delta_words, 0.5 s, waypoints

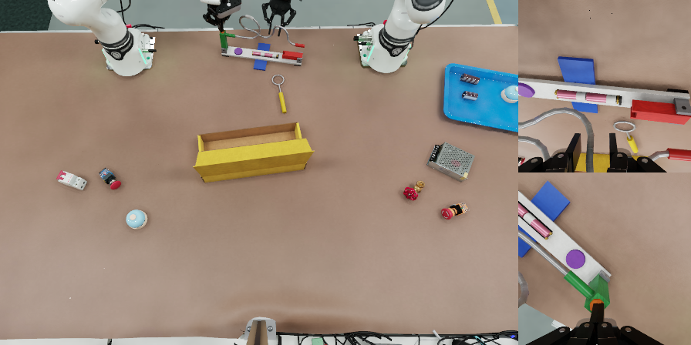R -158 915 939, -5 100 1, -82 -3 -57, 1. L 51 938 938, -20 74 -64, 98 13 -15, 34. Camera 1044, -1 94 35, 100 1 0

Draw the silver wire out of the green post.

R right 3 down 9 near 2 tipnear 1 ccw 1 close 1 L left 3 up 3 away 1 tipaway 0 close 3
